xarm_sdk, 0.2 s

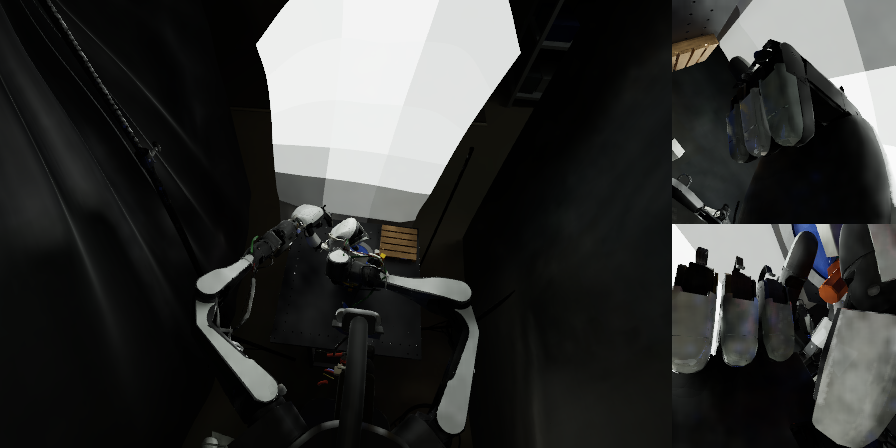R 473 9 161, 1 0 -100, -99 -16 -1, 23, tips 38 97 68, 41 48 72, 22 74 4, 36 74 -10, 49 73 -28. L 580 117 86, -5 -75 -66, 99 -14 7, 65, tips 22 -116 86, 21 -25 88, 23 -73 23, 40 -70 13, 57 -68 2. Camera -108 38 1168, 56 4 -83, 11 -99 3
right.set_servo_cartesian([473.1, 9.0, 160.6, -179.5, -0.3, -80.9])
right.set_gripper_position(206)
right.move_thumb(38.4, 97.1, 67.8)
right.move_index(41.1, 48.5, 72.4)
right.move_middle(22.2, 74.1, 4.0)
right.move_ring(36.3, 73.5, -10.5)
right.move_little(48.8, 72.9, -27.9)
left.set_servo_cartesian([580.0, 116.8, 85.6, 173.7, 48.5, 77.5])
left.set_gripper_position(588)
left.move_thumb(22.3, -115.7, 86.1)
left.move_index(21.0, -24.9, 88.5)
left.move_middle(23.3, -72.7, 22.9)
left.move_ring(39.5, -70.1, 12.5)
left.move_little(56.7, -67.6, 2.0)

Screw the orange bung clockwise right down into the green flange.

right.set_servo_cartesian([473.1, 9.2, 153.2, -179.3, -0.4, -80.8])
right.set_gripper_position(269)
right.move_index(41.1, 48.6, 72.4)
left.set_servo_cartesian([579.9, 116.7, 85.5, 173.7, 48.5, 77.5])
left.set_gripper_position(633)
left.move_thumb(22.3, -115.0, 86.1)
